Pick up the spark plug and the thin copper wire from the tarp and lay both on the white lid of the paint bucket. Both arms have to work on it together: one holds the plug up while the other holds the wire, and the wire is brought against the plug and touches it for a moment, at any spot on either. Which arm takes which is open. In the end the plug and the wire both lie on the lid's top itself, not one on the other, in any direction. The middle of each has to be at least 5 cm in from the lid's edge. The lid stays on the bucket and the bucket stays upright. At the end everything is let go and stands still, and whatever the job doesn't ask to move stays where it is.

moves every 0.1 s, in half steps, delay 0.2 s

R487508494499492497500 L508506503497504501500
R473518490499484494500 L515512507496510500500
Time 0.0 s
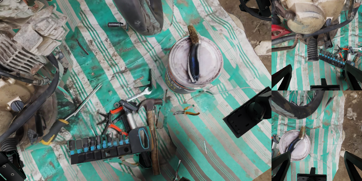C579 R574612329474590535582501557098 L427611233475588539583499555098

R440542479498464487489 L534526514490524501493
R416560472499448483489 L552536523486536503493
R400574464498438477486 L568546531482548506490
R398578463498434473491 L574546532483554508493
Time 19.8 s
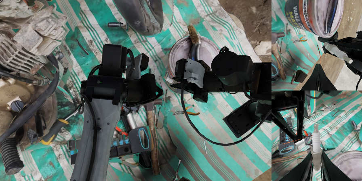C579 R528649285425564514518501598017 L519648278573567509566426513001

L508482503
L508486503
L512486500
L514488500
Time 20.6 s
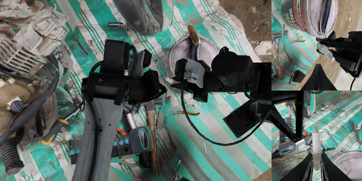C579 R528649285425564514518501598017 L522643279574567509566426512001

L516490501
L515490502
L518488502
L522488502
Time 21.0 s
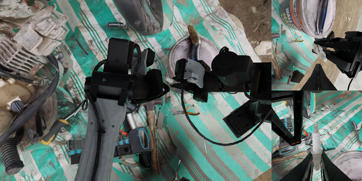C579 R528649285425564514518501598017 L523642279574567510566426513001

L500500500500500500500
L500500500500500500500
hold
hold
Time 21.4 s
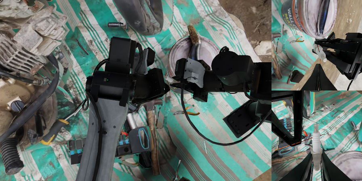C579 R528649285425564514519500598017 L523642279572568510567427514001

R516492501497506498490 L494504499
R528482504492514495490 L487510499
R547468515482530491490 L477504500505508503500
R555454529478546491490 L468498502509514508500
R552460542471562489490 L463484515518520513500
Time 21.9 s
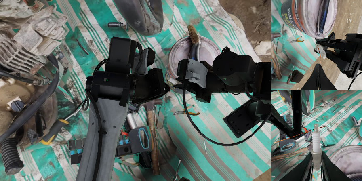C579 R532649284430570513523504597017 L523642278572569509567427515001

R547472546469570485490 L464480527524524515500
R547484550466574483490 L474504526518518513500
R547492553465576481490 L482528522510512511500
R547494553465576481490 L487538513502506508500
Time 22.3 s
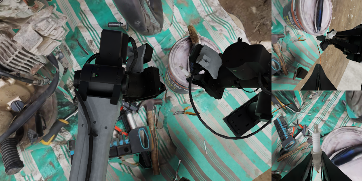C579 R541644289444580520552515584017 L518634279570570509571429501001

R545494549467576482490 L488536511497502508500
R543496545467574482490 L488532511496502507500
R543498541468574480490 L489532510496500507500
R539502536466572479490 L490532513497500505500
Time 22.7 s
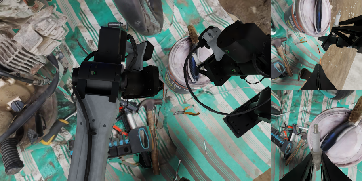C579 R548643296465591520581519555017 L518634279570571509572430498001

R534504533466572479490 L491532511497500505500
R530530528471566482490 L491532511497500505500
R527554524473558486490 L491532511497500505500
R524560510480540490490 L491532511497500505500
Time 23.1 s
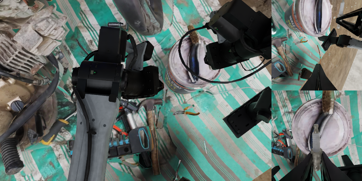C579 R554644302482597514596514524017 L518634279570571509572430498001

R519560500488522493490 L491532511497500505500
R516546489490510494490 L490530508495500504500
R516530489493506493490 L492524505
R515522491494504494490 L496514502
